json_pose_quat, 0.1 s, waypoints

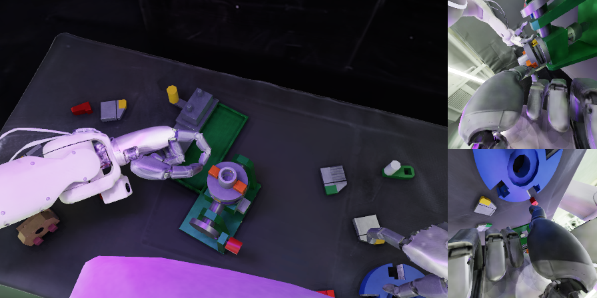R 332 -260 93, -10 32 -94, -92 -38 -3, 71, tips -54 -53 202, -53 -134 203, -21 -75 99, -2 -79 92, 15 -87 82. L 412 93 169, -19 -95 -26, 96 -13 -25, 0, tips -37 93 188, -38 98 190, -20 75 102, 0 77 96, 19 83 84. Camera 187 3 796, 38 9 -92, 24 -97 0
{"right": {"position": [0.332, -0.260, 0.093], "rotation": [0.106, -0.821, 0.545, 0.133], "gripper": 0.071, "thumb": [-0.054, -0.053, 0.202], "index": [-0.053, -0.134, 0.203], "middle": [-0.021, -0.075, 0.099], "ring": [-0.002, -0.079, 0.092], "little": [0.015, -0.087, 0.082]}, "left": {"position": [0.412, 0.093, 0.169], "rotation": [0.323, 0.544, 0.576, -0.518], "gripper": 0.000, "thumb": [-0.037, 0.093, 0.188], "index": [-0.038, 0.098, 0.190], "middle": [-0.020, 0.075, 0.102], "ring": [0.000, 0.077, 0.096], "little": [0.019, 0.083, 0.084]}}

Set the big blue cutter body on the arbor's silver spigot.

{"right": {"position": [0.329, -0.277, 0.089], "rotation": [0.094, -0.830, 0.535, 0.127], "gripper": 0.073, "index": [-0.052, -0.134, 0.203]}, "left": {"rotation": [0.323, 0.545, 0.572, -0.521], "index": [-0.038, 0.098, 0.189], "ring": [0.000, 0.077, 0.095]}}
